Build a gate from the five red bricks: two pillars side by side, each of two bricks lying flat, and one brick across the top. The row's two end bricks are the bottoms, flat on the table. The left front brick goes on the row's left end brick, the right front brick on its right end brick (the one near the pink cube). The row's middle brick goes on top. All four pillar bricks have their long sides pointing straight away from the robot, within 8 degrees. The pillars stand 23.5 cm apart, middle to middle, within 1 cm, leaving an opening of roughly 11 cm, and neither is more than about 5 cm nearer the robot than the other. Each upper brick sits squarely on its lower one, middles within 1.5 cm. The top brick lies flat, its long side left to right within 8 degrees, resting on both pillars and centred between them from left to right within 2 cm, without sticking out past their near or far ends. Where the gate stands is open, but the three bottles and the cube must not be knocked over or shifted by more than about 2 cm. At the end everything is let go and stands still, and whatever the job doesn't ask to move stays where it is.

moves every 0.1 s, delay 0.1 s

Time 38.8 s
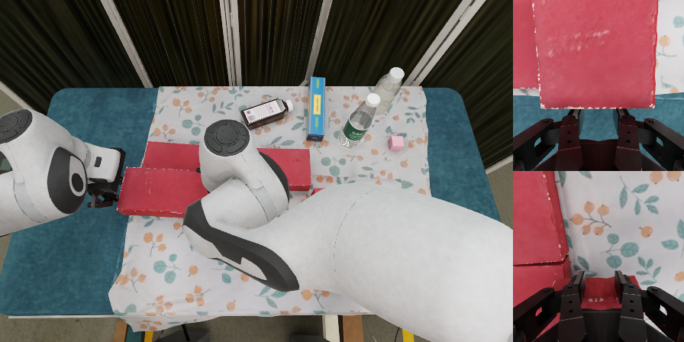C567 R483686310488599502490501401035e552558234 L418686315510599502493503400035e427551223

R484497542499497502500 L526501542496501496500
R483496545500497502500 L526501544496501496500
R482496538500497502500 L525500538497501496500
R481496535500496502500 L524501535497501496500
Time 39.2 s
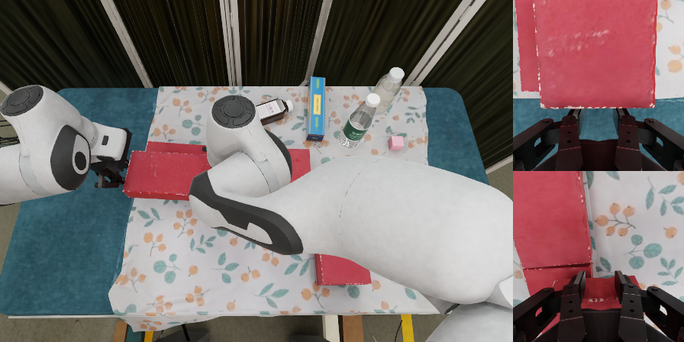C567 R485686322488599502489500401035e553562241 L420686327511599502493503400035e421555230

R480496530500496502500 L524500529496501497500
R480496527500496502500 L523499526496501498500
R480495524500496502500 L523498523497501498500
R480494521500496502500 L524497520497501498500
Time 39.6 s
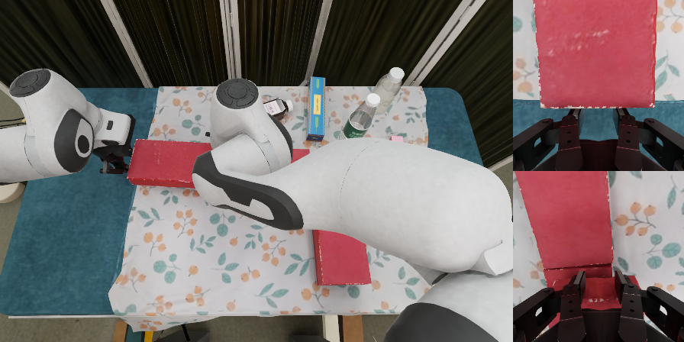C567 R486687330488599502489500401035e554566246 L421687335512599501493502400035e418559236

R479494517500496502500 L523497516497501497500
R479494515500496501500 L523496514497501498500
R479493514500496501500 L523496513497501498500
R479493513500496501500 L523496513497501498500
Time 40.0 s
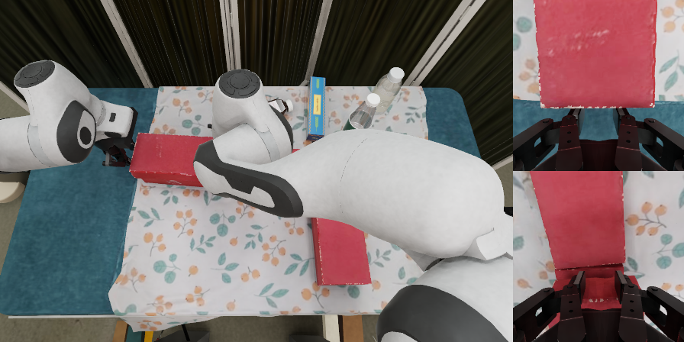C567 R486687334488599501489500401035e554568248 L421687340512599501493502400035e416561239

R479493513500496502500 L523496512497500498500
R479493511501496502500 L523496510497500498500
R479494508501496502500 L523496507497501498500
R478494505501496502500 L522495504497501498500
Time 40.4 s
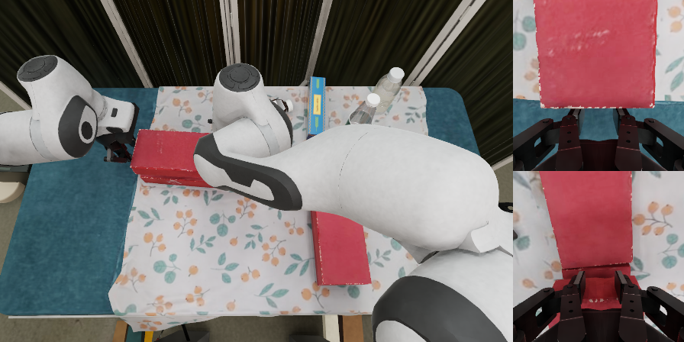C567 R486687337488599501489500401035e553570250 L421688342512599501493502400035e416562241

R478493503500496502500 L522495503497501498500
R478493503501496502500 L522494502497501498500
R478493503501496502500 L522494502497501498500
R478493503501496502500 L522494502498501498500
R478493503501496502500 L522495502498501498500
R478493503501496502500 L522495502498501498500
R478495502501496502500 L522497502498501498500
R479498502501497502500 L523499502498501498500
R479504501501497502500 L523505502498502498500
R479509500 L523510502498502498500
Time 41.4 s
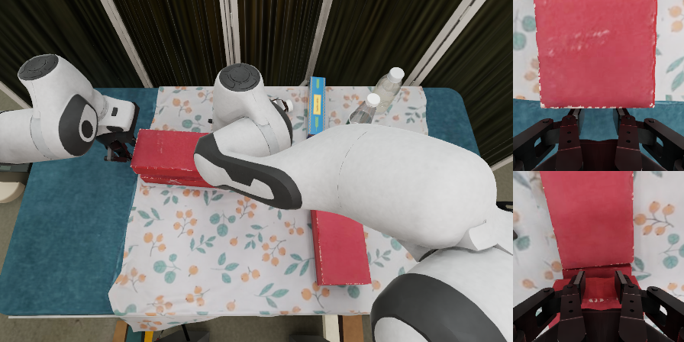C567 R486687337488599501489499401035e553570251 L421688342512599501493501400035e415563242

R479513500501498502500 L523513503498502498500
R479514501 L523515504499502498500
R482510502502499502500 L520511505499502498500
R486506502502499502500 L517507505
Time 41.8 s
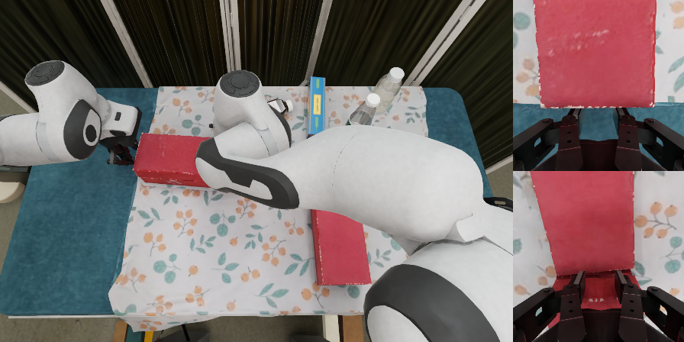C567 R486693336488599499489498401035e553572252 L421693342512599499492500400035e414564244

R494500502503499502500 L508500506
R502497501503499502500 L501497507
R509493500 L494492507
R516488497 L487487507
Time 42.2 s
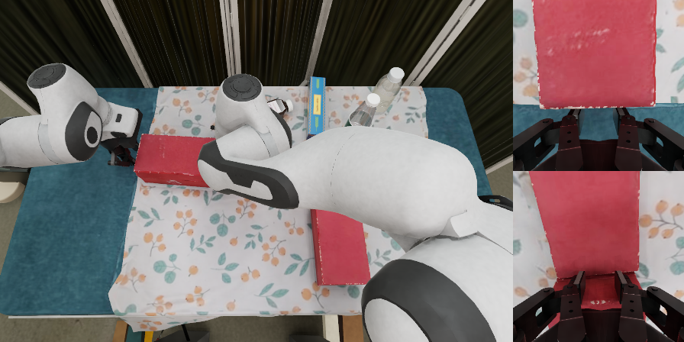C567 R486694337486599501488499401035e553573253 L421694342512599499492500400035e414565245

R518476496 L486475507
R517463494500497500500 L488464506499502498500
R511452489500495500500 L494455507499504498500
R506446484500493500500 L501447507499505497500
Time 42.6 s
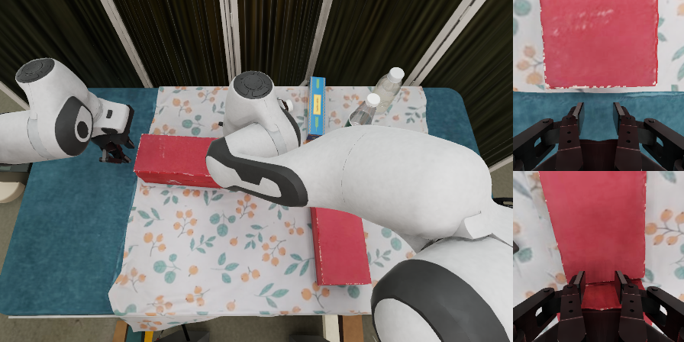C567 R491692340486599502487501401035e555571252 L415692344512599499492500400035e413565244

R500452477501488500500 L510450511499511496500
R495462471501483501500 L517455515499515494500
R491476465503478502500 L523467520499520493500
R488486463503475503500 L527477525498523492500
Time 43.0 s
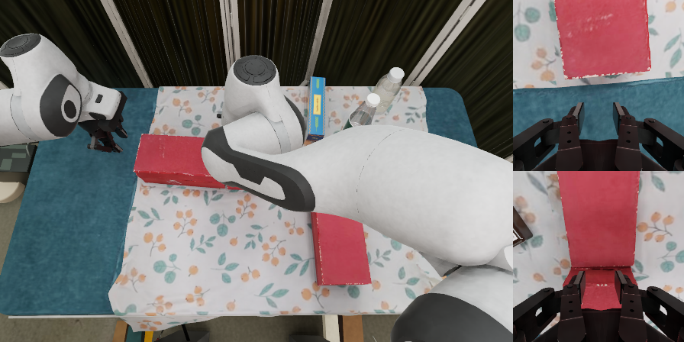C567 R490680337485599504497503400035e556566246 L414682347511599497482499402035e413565244

R485491464505473503500 L530486529497526491500
R483493466507473503500 L533492533497527491500
R481492469508473503500 L534496533496528491500
R480491470509473502500 L533496532496528493500
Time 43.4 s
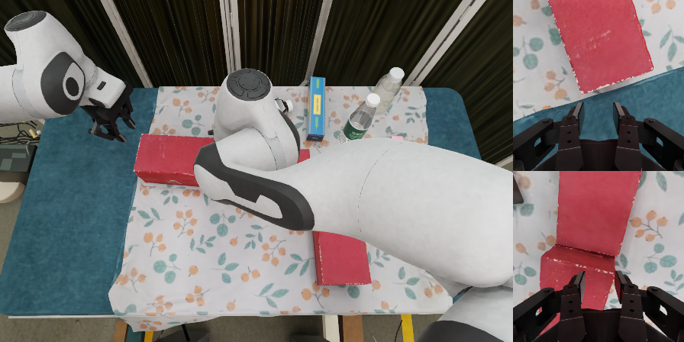C567 R484679330481598505521509403035e556563242 L420679353514599492460498409035e413568248

R480491472510473501500 L533494530496528494500
R480491474511473500500 L533492528497528494500
R481492476512473499500 L533490525496528494500
R482493479513473498500 L533489522496528494500
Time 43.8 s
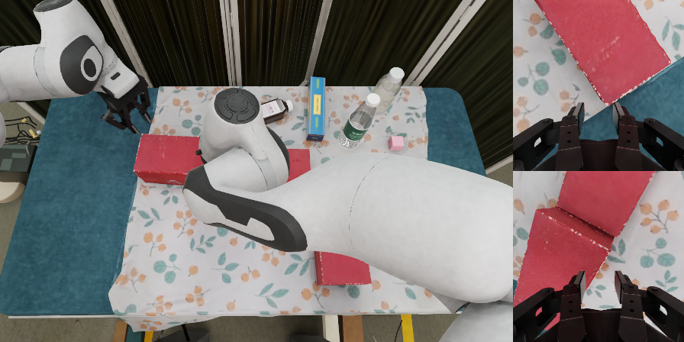C567 R475679324476597508544518412035e555562240 L428681359515597484437497422035e413577257

R482494481515473496500 L533489519496528495500
R482496483515474495500 L534490518496527495500
R481498484515474494505 L534491515496527495505
R480498486516474493505 L534491512496527495505
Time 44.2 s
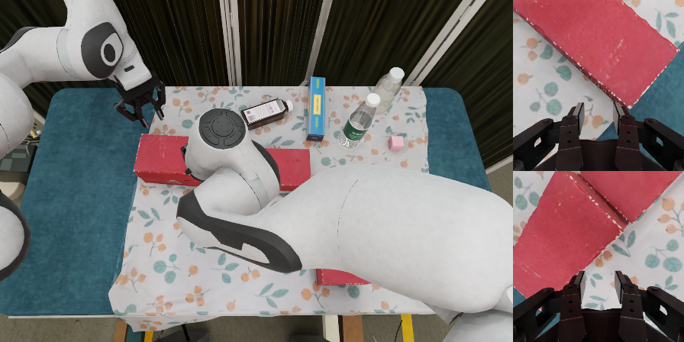C567 R468679320473595515564529429035e554561239 L435682363512596476419495441035e416585264

R482499489516475492505 L533491510496527495506
R483500493516475491500 L533490507495527495500
R485501496516476490500 L532489505495527496500
R485501498516476489500 L531489504495527496500
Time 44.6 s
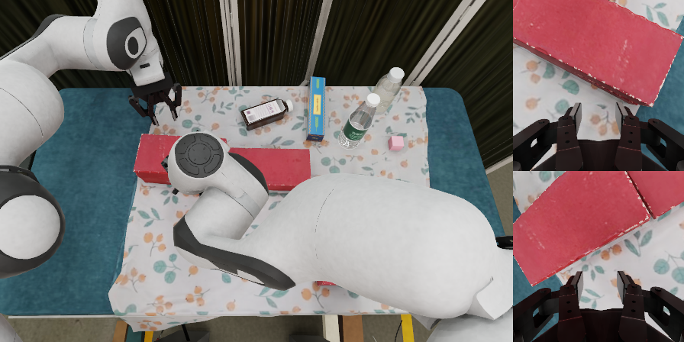C567 R461680317474594522580534450040e550562239 L443683364507595469407494463041e421592269

R490499501512483491500 L525488504497520496500
R491498504511485491500 L522488502497518496500
R491496507510486491500 L519487500497517496500
R491495509510487492500 L518486499497517497500
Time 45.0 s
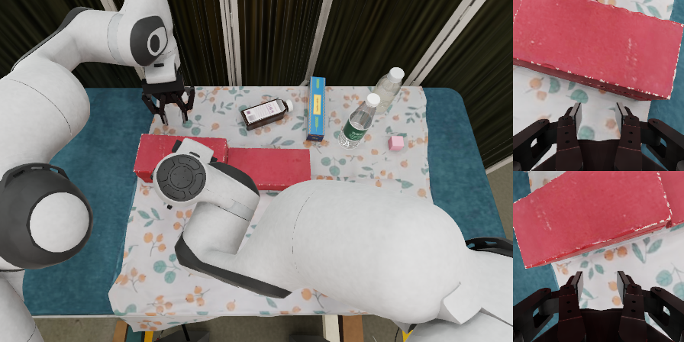C567 R457682315477593529590531469040e546562239 L449685364501594465402494482041e426597273

R492495509508490493500 L516485500498513497500
R492496509507491493500 L517485500498512497500
R492497509507491493500 L516485499498512497500
R492498510507491492500 L516485498497514497500
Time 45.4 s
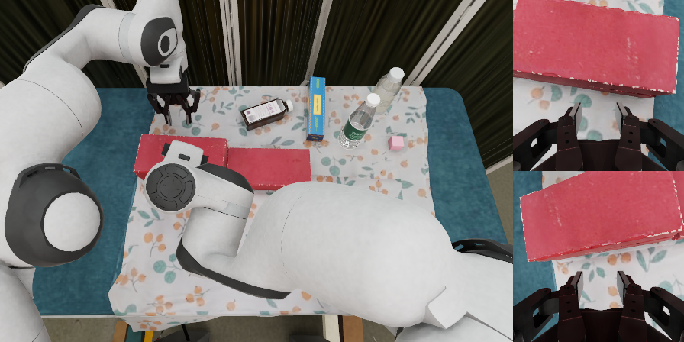C567 R455682316479592533594529481040e544563238 L451685364496593463400493493041e429599274

R492499510507490492500 L517486497497514497500
R493499510506492492500 L516486498497512497500
R494498510504494494500 L514485499498509497500
R496497509503497495500 L511485500498506497500
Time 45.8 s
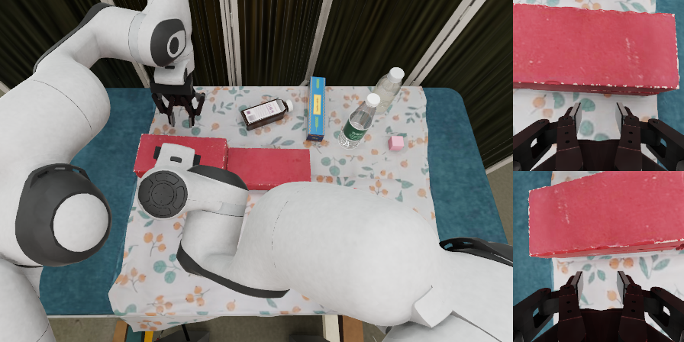C567 R454682316480591536596525489040e542563239 L453686363493592462400493503041e431600274

R498496509503498496500 L509484501499505497500
R499496509503498496500 L508484501499504497500
R499495508502498496500 L508484501499504497500
R498495507502498497500 L508484501499504497500
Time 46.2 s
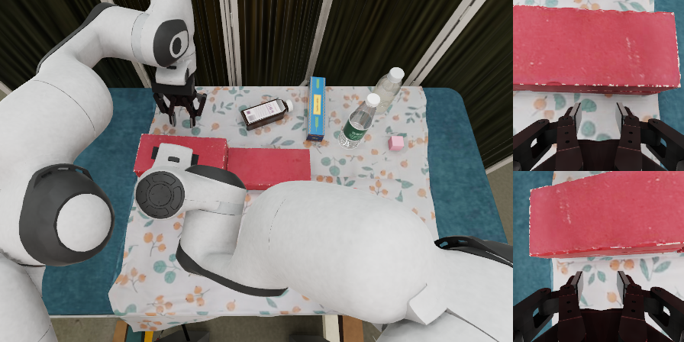C567 R453683317481591537597524491040e541564239 L454686363492592462400493504041e431600274

R498495507502498497500 L508484500499504497500
R498495507502498497500 L509484500499503497500
R498495507502498497500 L509484500499503497500
R498495507502498497500 L509484500499503497500
R499496506502499497500 L509484500499503497500
R499497504 L509484500499503497500
R500499501 L508485500499503497500
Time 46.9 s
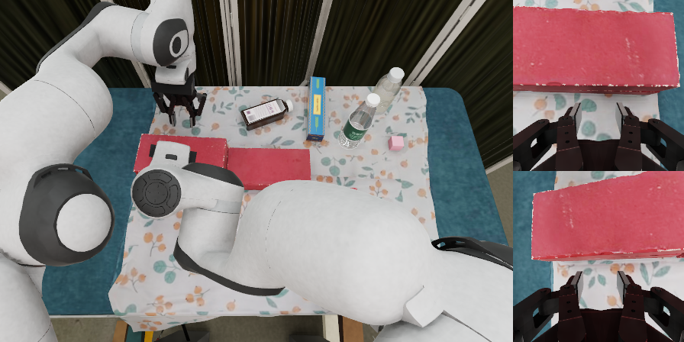C567 R453682318482591538597522492040e541564239 L454685363492592462400494505041e431600274

R501499500 L507489500499502497500
L504495500
L503499499
L502500499
